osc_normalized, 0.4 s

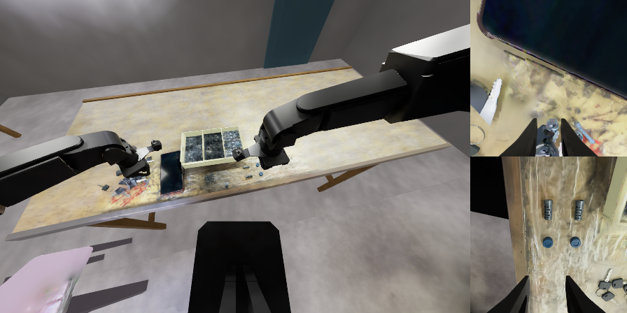R 419 -69 96, 0 0 -100, 97 24 0, 31. L 422 366 19, 0 1 -100, -76 -66 -1, 20. Base. Camera 220 27 478, 51 0 -86, 0 -100 0

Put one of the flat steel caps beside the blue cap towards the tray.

[0.000, 0.000, 0.000, 0.000, 0.000, 0.000, 0.36, -0.016, 0.002, -0.017, 0.001, 0.009, 0.000, 0.57, 0.000, 0.000, 0.000]
